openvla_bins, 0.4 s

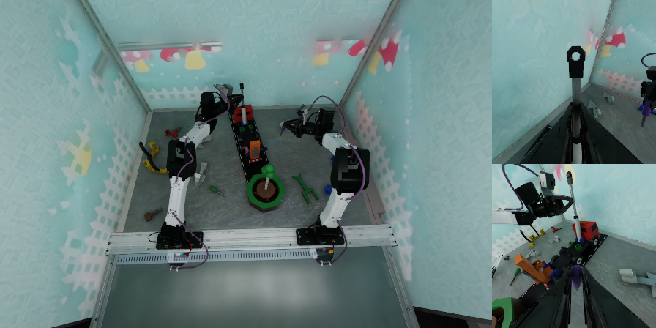R 192 -189 984, -85 -26 46, 52 -56 65, 14. L -25 -326 1015, 83 -50 26, 55 62 -56, 9. Camera 953, -1 -48 -88

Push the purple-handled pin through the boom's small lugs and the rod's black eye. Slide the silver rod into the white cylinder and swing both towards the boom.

128 128 128 128 128 128 0 128 133 135 128 128 128 0
